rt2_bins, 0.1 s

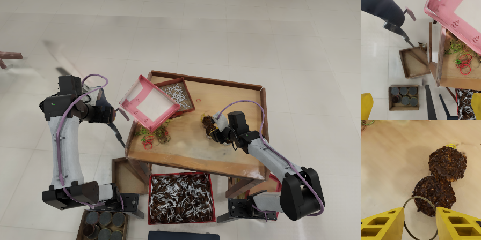R 324 -139 118, 50 43 -75, 66 -75 1, 30. L 276 358 296, 45 -1 -89, -1 -100 1, 94. Camera -121 27 957, 51 1 -86, 5 -100 2

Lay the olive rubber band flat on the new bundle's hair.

0 131 116 128 128 128 125 182 128 128 128 128 128 128 0
